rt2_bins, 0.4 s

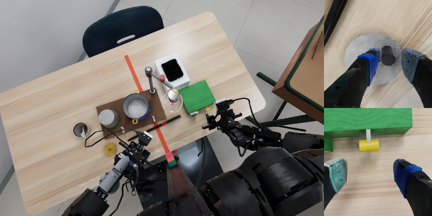R 164 -252 68, 57 -5 -82, -8 -100 0, 45. L 147 100 27, 9 -19 -98, -84 -54 3, 25. Camera 144 1 770, 18 -8 -98, -41 -91 0

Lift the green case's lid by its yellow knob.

0 143 128 110 127 129 139 130 126 133 156 128 127 128 185
